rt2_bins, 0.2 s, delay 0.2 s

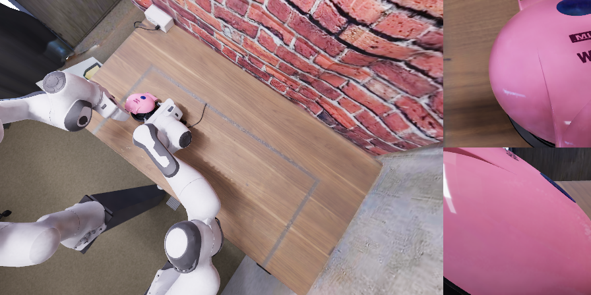R 569 307 54, 7 88 -47, 100 -9 0, 77. L 503 411 133, 17 2 -99, -15 -99 -4, 77. Camera 524 -136 899, 11 8 -99, 58 -81 0

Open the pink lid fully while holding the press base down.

0 128 128 128 128 128 128 0 141 120 135 132 132 100 0
